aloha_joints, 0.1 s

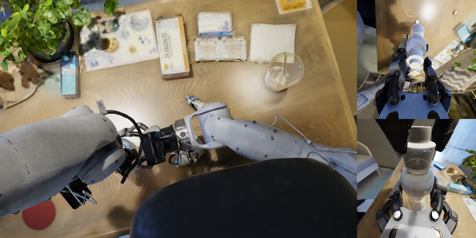R joints -59 -67 26 -83 -76 -36 -19, 283 147 167, -4 100 -2, 100 4 9, 72. L joints -60 -73 58 -129 144 -5 32, 281 132 251, 5 -3 -100, 88 47 3, 39. Camera 187 20 1059, 16 -4 -99, -22 -97 0
[-1.042, -1.268, 1.020, -2.259, 2.516, -0.096, 0.561, 0.33, -1.033, -1.161, 0.451, -1.443, -1.329, -0.632, -0.334, 0.60]

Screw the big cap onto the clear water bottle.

[-1.039, -1.260, 1.025, -2.263, 2.526, -0.102, 0.566, 0.29, -1.033, -1.162, 0.451, -1.443, -1.329, -0.632, -0.334, 0.51]
